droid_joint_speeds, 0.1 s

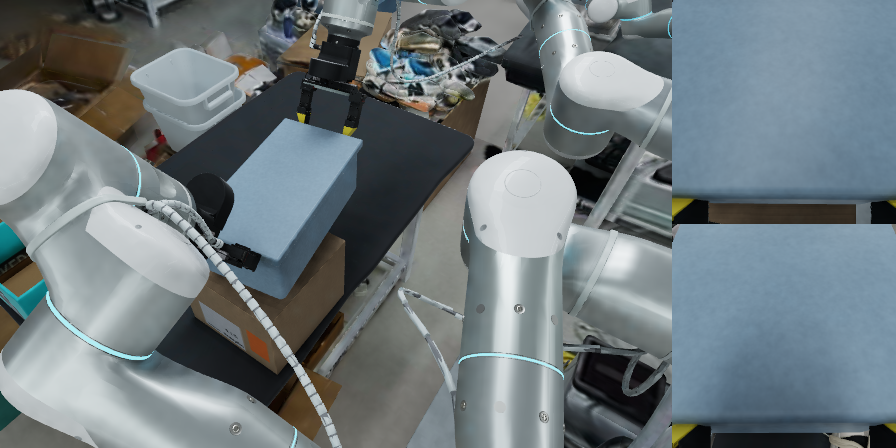R joints -16 62 30 128 -52 17 63, 632 37 329, -8 49 -87, 99 16 0, 85. L joints 77 111 -30 109 62 -21 -17, 571 383 326, 7 -48 -87, -99 -17 1, 85. Camera 161 677 917, 38 -56 -74, -82 -57 0

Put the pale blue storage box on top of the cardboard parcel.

[-0.06, -0.13, 0.00, -0.03, -0.06, 0.07, 0.09, 0.00, 0.01, 0.00, 0.00, -0.13, 0.03, -0.06, 0.10, 0.00]
